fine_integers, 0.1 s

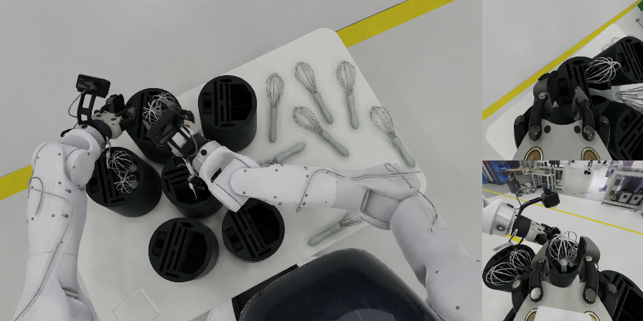R 575 79 334, 91 40 -12, 41 -91 6, 50. L 657 135 236, 51 -61 -61, -64 -74 21, 21. Camera 225 34 1227, 19 -9 -98, -42 -91 0
57525,7908,33414,-21305,-5208,-19087,4969,65703,13471,23566,23439,-7358,10205,2083

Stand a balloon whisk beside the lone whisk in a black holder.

57648,7914,30398,-21551,-5406,-18762,796,65509,13565,23155,23539,-7386,10086,2150
